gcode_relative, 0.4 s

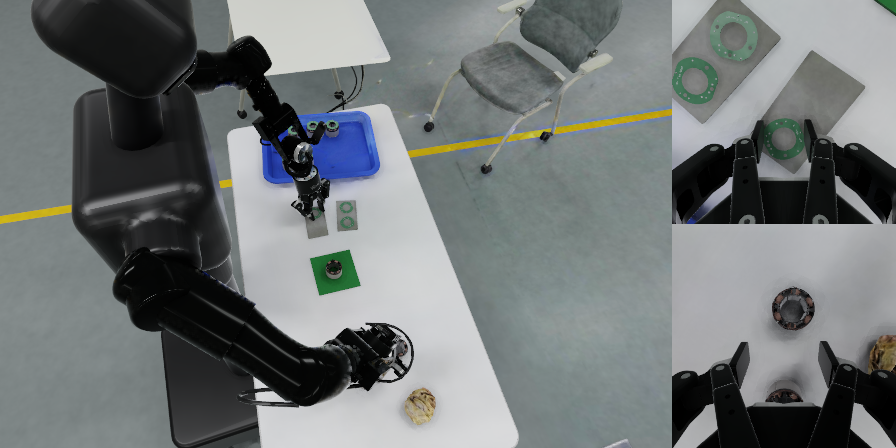R 370 -264 67, 30 19 -94, 53 -85 0, 67. L 305 213 15, 12 -19 -97, -85 -53 0, 41. Camera 169 -536 1146, 14 52 -84, 97 -25 0

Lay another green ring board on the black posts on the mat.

T1 G91 G1 X0.0 Y0.0 Z0.0 A0.0 B0.0 C0.0 S67.7
T2 G91 G1 X0.6 Y-15.4 Z19.7 A0.0 B0.0 C0.3 S30.8
